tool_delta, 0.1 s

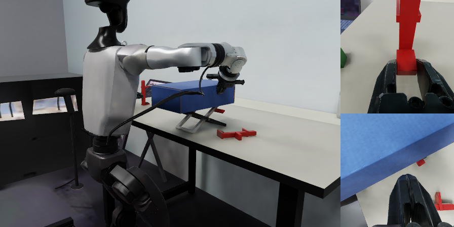R 172 162 1019, -17 72 67, 97 1 23, 0. L -160 264 1523, 61 35 71, 76 -1 -65, 22. Camera 317, 0 23 97, 100 0 0

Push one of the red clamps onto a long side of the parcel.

R500500500 L502502500500501500478
